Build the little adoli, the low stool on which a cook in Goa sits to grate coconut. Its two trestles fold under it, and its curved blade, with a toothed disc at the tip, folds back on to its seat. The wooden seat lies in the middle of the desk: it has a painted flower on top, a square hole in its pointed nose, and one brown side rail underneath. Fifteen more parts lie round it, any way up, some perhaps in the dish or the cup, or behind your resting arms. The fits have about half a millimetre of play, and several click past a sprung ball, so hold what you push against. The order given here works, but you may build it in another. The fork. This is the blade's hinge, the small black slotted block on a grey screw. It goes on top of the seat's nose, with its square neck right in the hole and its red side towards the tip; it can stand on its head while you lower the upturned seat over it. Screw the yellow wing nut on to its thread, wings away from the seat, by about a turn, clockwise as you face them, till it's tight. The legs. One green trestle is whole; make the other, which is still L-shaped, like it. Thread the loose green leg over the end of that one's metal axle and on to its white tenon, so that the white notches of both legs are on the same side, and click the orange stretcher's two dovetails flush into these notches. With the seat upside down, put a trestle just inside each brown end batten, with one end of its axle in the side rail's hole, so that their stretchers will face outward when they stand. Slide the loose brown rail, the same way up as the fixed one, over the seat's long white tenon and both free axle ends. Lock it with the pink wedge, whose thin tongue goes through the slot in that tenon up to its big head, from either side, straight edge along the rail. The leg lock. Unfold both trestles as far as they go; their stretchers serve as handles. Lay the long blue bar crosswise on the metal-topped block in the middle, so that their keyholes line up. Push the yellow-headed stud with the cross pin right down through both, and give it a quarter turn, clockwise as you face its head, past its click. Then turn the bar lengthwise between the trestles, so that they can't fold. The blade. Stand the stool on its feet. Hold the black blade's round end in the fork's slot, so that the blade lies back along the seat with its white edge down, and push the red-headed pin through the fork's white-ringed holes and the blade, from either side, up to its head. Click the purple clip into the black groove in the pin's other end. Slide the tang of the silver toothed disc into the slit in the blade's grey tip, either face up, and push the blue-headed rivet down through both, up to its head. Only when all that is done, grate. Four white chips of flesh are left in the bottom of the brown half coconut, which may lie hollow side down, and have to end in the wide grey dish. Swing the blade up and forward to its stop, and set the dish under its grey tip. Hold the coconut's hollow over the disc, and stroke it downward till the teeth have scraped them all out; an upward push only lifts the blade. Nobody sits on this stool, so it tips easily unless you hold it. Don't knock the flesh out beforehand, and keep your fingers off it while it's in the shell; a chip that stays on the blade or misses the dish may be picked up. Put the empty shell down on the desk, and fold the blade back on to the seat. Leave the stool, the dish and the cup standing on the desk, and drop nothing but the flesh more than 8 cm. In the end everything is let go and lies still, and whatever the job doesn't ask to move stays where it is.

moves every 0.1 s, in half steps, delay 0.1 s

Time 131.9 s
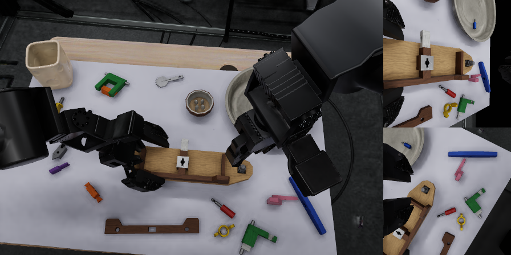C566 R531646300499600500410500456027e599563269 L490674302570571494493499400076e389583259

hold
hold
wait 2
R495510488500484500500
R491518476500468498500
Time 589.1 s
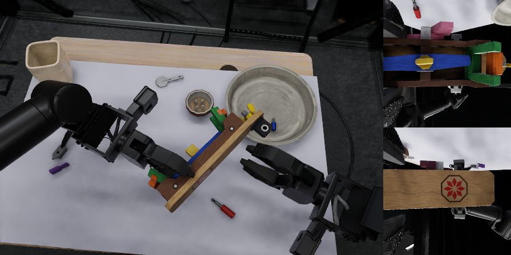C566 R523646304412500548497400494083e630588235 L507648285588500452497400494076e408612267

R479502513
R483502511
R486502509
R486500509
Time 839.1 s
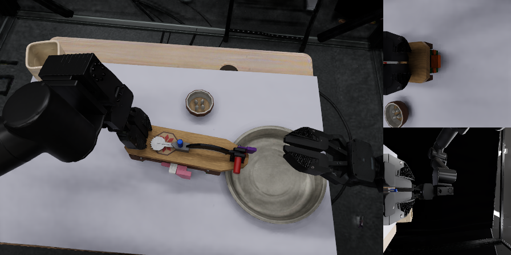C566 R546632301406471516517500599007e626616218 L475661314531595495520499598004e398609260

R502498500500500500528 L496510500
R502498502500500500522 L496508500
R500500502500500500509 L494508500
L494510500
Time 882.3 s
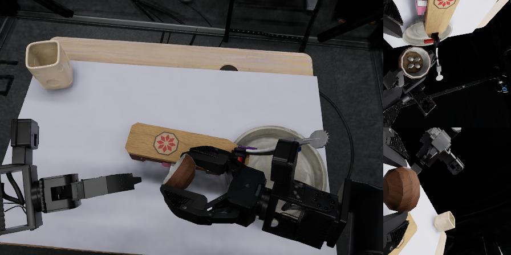C566 R490632289408517536540537584072e620624219 L485630284596516522521406475082e373583214

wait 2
R512496503498498496490 L500498502502506502500
R522492503499496490490 L500496502502512504500
R528488505501496486490 L502496502500516506500
R528486505499496486490 L500496504500514504500
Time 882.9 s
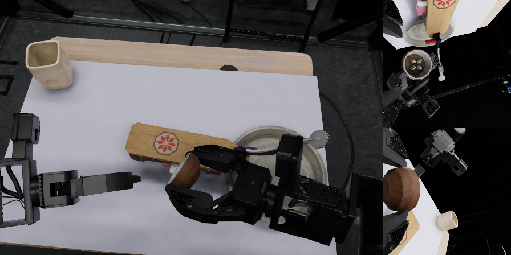C566 R493631289409522534540537584072e623620221 L484629284597518515522406473082e373583217

R528488505499494486490 L500496504502514504500
R520490507501496490490 L502498502500510504500
R520490507499498490490 L502496502500512504500
R526492505497496488490 L500496500500514504500
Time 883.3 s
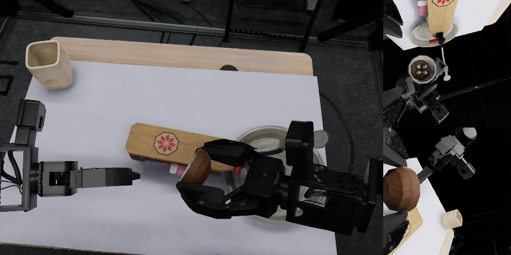C566 R497629289409529530540535585072e625614224 L484629284598520508522407471082e374583222

R530488509501496486490 L500496504502514504500
R530488509499496488490 L502498504500514504500
R530488507499496488490 L502498502500516504500
R522492509501498490490 L502496502500512504500
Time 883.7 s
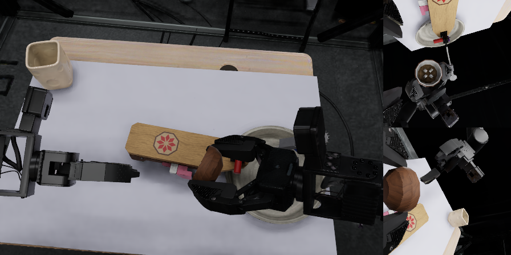C566 R503627289411538527540533585072e627609227 L484629285597523499522407469082e375582229

R522490507499498490490 L500496502500510504500
R526490505497496488490 L500496502500512504500
R530488509499496486490 L502496502502514504500
R528488507499496488490 L502496502502516504500
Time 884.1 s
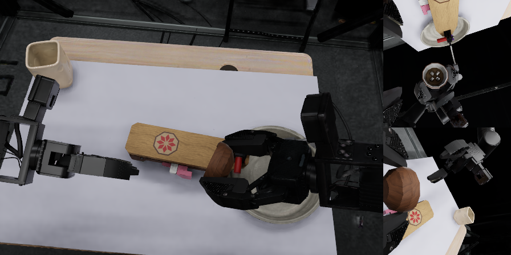C566 R508625290414546523540531586072e628604230 L484628285596526489521408467082e376582235

R530488507499496488490 L500498502500516504500
R522490507499498490490 L502498504500510504500
R522490509499498490490 L502498502500510504460
R524490505499496488490 L500496500500514504460
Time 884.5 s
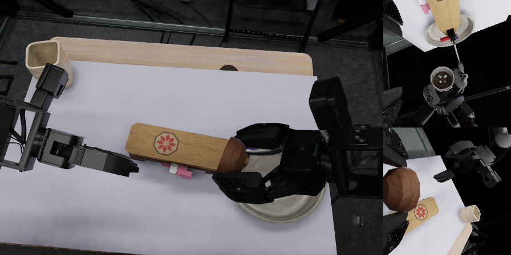C566 R512623291417552520540530587072e628600233 L484627286594528482521408465080e378581241

R528488507499494488490 L500496502500516504460
R526488505497494488490 L500496502502514506460
R528488505497496488490 L502498502502514506460
R520490507498498492490 L502496502500510502470
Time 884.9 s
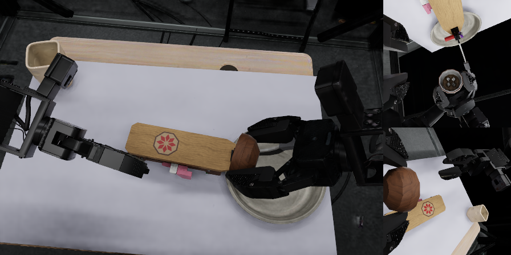C566 R519621291422561516539528588072e627596238 L483627286590532471520409463025e382580248

R520490505499498490490 L502498502500510504483e515506527
R522490501497496488490 L500498502500514504495
R526486507499494488490 L502496502500516504500
R528488507497494488490 L500498502500514506500
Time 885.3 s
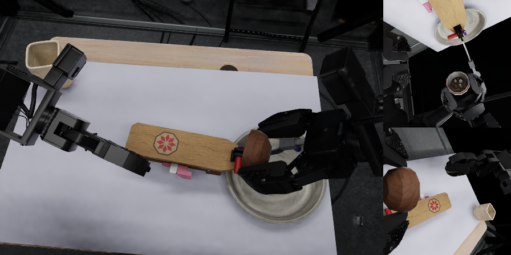C566 R523619292427567512538526589072e626592242 L483626286587534464519410461006e385580254

R528488507497496488490e499458514 L500496502500514504500
R520490505498498492490e506456504 L502496502500512502500
R524492507499498490490 L502498502500512504500
R526492503497496488490 L500498500500512506500
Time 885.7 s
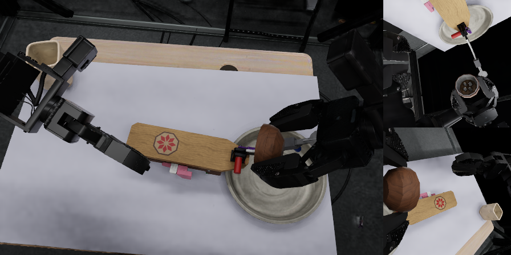C566 R527617292431572509538525589072e626586244 L483626287583536457518410460005e388579259

R526488505499496486490 L502498502502514506500
R526488505499496486490e498458510 L500496502500514504500
R526488505497496488490e498454506 L500496502500514504500
R524492507499498490490 L500500502500512504500
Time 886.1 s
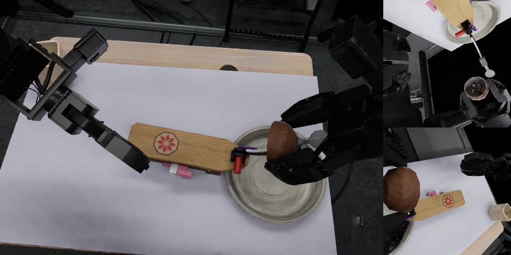C566 R533615293439579505537523590072e624580248 L482625287577538448517411458005e393577265

R522494505499496490490 L502500500500512504500
R524492503497496488490 L500500500500512506500e523476521
R526486503497496488490e498456500 L500500500500514506500e525472521
R528488505497496488490e498450496 L498500502502516506500
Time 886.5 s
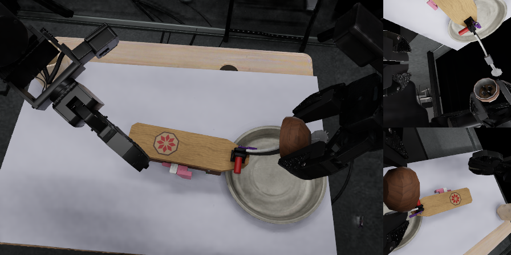C566 R537614294444583502536522591072e623575249 L483624287572540443515411457005e397574268

R530490504499496486490 L498502502502514506500
R522494503499496490490 L500502502500510504500
R520492501499496490490 L500502502500510502500
R524492501497496488490e494458496 L500502502502514504500
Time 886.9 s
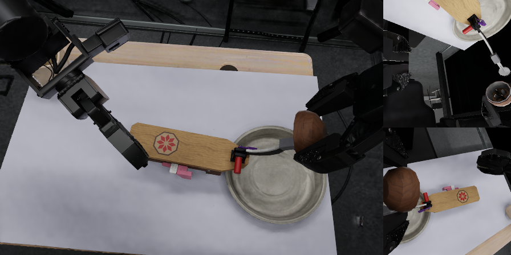C566 R543611294450587499535521591072e623568248 L482624288565542437514412455005e401571272

R528490503497496486490 L500502502504516504500e527476515
R530492504497496486490 L500500502504514504500e525474515
R528492501497496486490 L498502502502514506500
R520494501499496490490e495460490 L500502502502510504500
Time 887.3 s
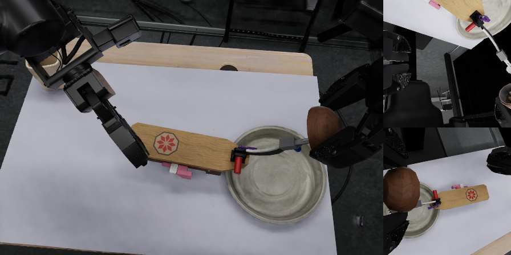C566 R549609295460591496534519592072e622560247 L482623288556545431511413452005e406567275

R520496501498496492490e497460484 L500504500502510502500
R530498504499498490490 L498502502504512502500
R532498506499498490490 L498502502504514504500
R530500504497498490490 L498500502504516504500
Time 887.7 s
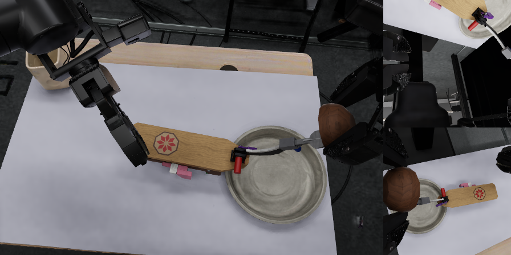C566 R553608295465593494532518593072e621554245 L482623289551547428509414450005e409566277

R532500504497498490490 L500502502504516502500
R524500501498498494490e499474484 L500502502502510502500
R520508503e503482482 L498504502502510504500e522480507
R526512507 L498504502504514504500e526476507
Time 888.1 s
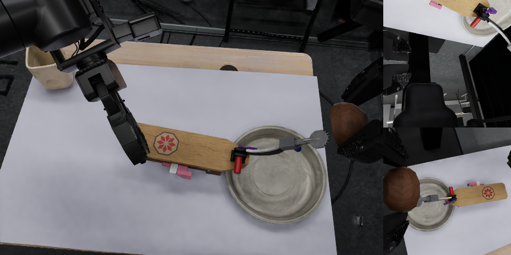C566 R558608296470595492531518593072e622551243 L481623289542550424505415447005e414563279

R528518505 L498502502504516504500
R526518503 L498502502504516502500
R526518503 L498502502504516502500
R508520502 L498502504506520504500
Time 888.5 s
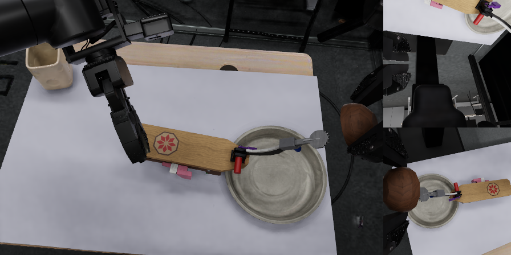C566 R563611297470595492532518593072e623552241 L481623290534552422501417445005e418560280

R490520501 L498504506508524506500e542472508
R484520501e489490511 L498504504508524506500e544468506
R492512502e492486506 L496502502504514504500
R496508504 L496502504502512502500
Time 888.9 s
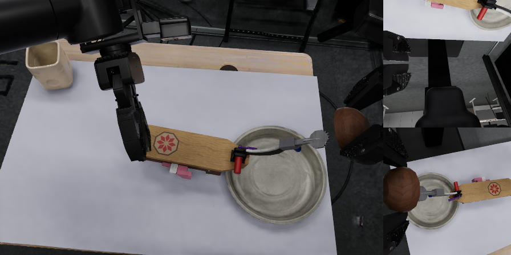C566 R561615297470595492532518593072e623552241 L481624290520557420494419441005e425556281

R490510503 L496502504504514504500
R488512501 L500502502504516504500e534476502
R490512501 L498502502504516504500e534472500
R490512501 L496502504504514504500
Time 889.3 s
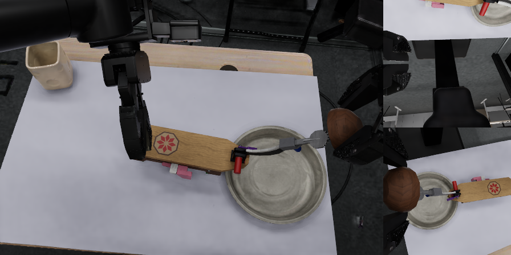C566 R560617298470595492532518593072e622551242 L480624291511559420490420440005e430553282

R496506502 L496502506506522504500
R500502500e494486500 L496502508510532506500
Re494484498 L494500510512538509500
L494500510510538508500
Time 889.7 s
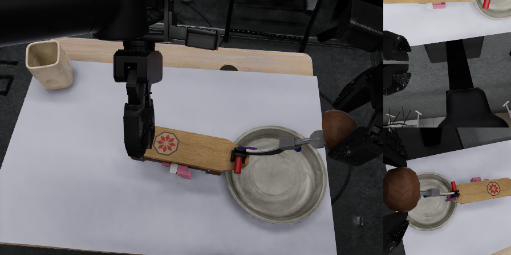C566 R558618298469595492532518593072e621551243 L480624292495563422480423439005e439547281

L492502510512536507500
L492502510512536505500
L496500504506522502500
L502500502504522500500
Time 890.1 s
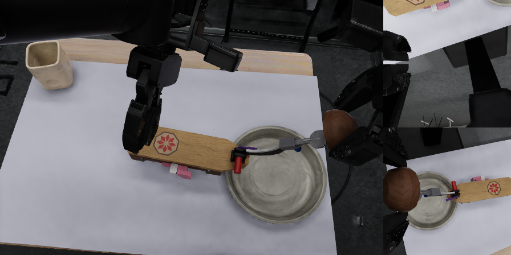C566 R559618298470595492532518593072e621550242 L478624294474568431468427440005e447542279

L498502508508530498500
Re494486500 L500500504506524496500
Re494484498 L500500504506524496500e492496498
L498502506508530496500
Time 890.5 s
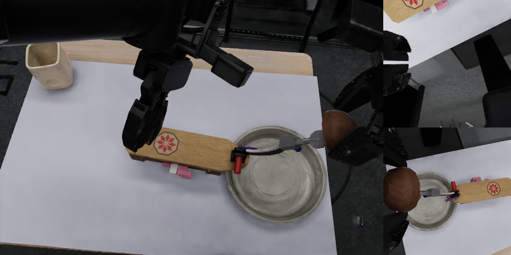C566 R558618298470595492532518593072e621549242 L478624296464571440457430443005e449540279

L502502502506522496500
L500500504506524496500
L498500508508532494500
L500500504506524496500
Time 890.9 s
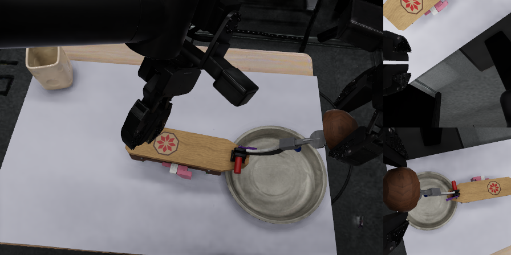C566 R559618298470595492532518593072e621548242 L477624297455575452445434449005e448539278

L500498504506522496500
L498500508508530496500
Re494488500 L500500504506522496500
Re494488500 L500500500502508498500
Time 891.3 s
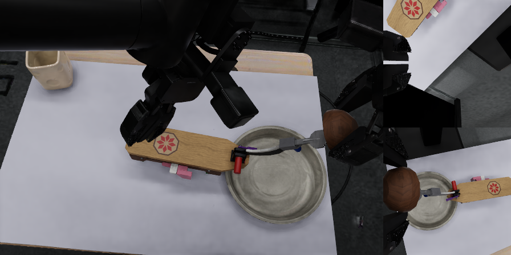C566 R559618298470595492532518593072e621548242 L477624298449579464434438457005e447536276

hold
hold
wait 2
R500500502500500498490 L498500504504516498500
L498502508510532497500
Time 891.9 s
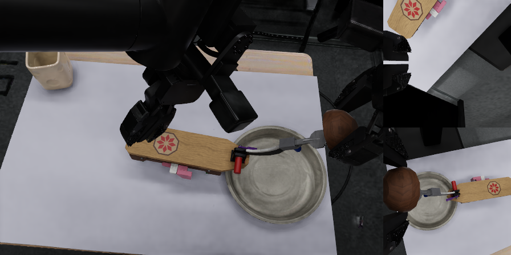C566 R559618298470595492532518593072e620547241 L477625299448580469431440460005e447535275

L500500508510538497500
L498498508510538497500
L498498510510538495500
L498498508508538494500
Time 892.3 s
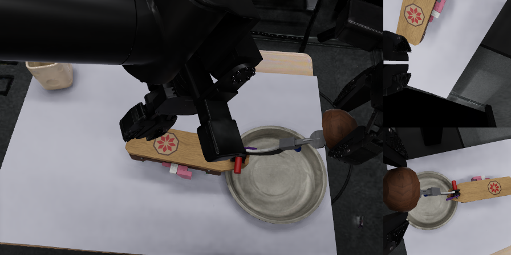C566 R559618298471595492532518593072e620546242 L476625301445583488421444474005e445532273

L500498508506536492500e466496492
L500500508504536490500e458500496
L502502508501538488500
Re496490498 L500500506501538488500
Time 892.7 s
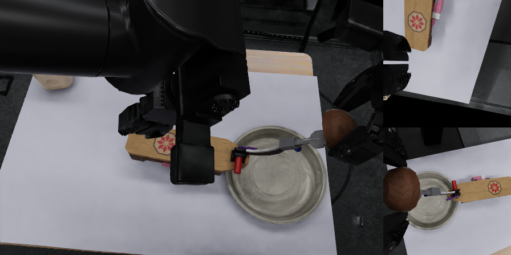C566 R559618298471595492532518593072e620546241 L476625303450587508413451498005e438531271

Re494488498 L500498508501538488500
L500500508501536488500
L499500510501536488500
L498500508501536488500
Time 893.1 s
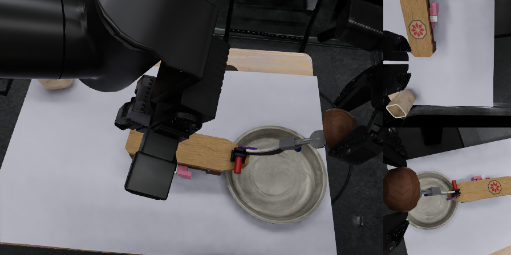C566 R559618298471595492532518593072e619545241 L476625305461590519412457519005e430531269

L500500508501538488500
L500500508503538488500
L500500508501536488500
L500502506501536488500
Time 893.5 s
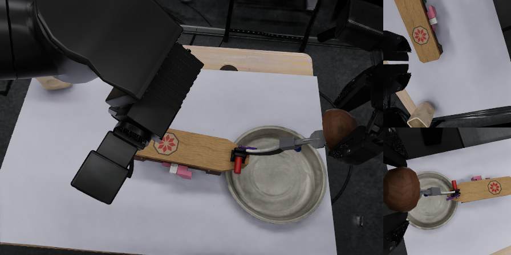C566 R559618298471595492532518593072e619545241 L476625307477593530418465545005e420535268

L500504508501536488500e448540501
L500506506501536488500e450548503
L504512506497536488500
L502514506495538490500
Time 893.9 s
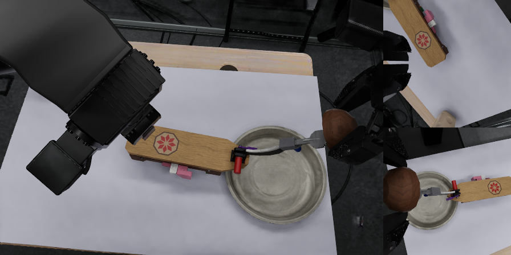C566 R559618298471595492532518593072e619545241 L476626308492594534428471563005e412541268

L500516508492536492500
L500520508490536492500
L502524508490536492500
L502526508490536492500
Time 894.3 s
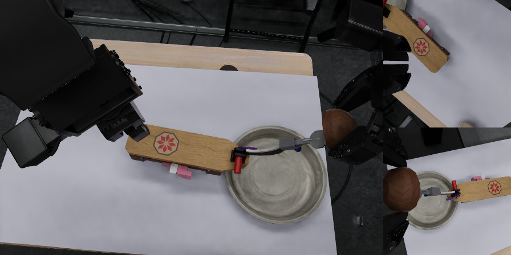C566 R559618298471595492532518593072e619545241 L476630310508596528450480584005e406552270

L504528506490534492500
L502528508492530494500
L504520504494522494500
L506522502494522494500e484532495
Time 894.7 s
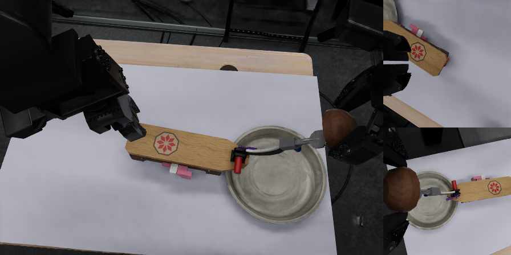C566 R559618298471595492532518593072e619545241 L475635311516597520467486593005e403564272

L504526504494526494500e477516485
L498526506496526496500
L496530502496524498500
L496534502494524498500
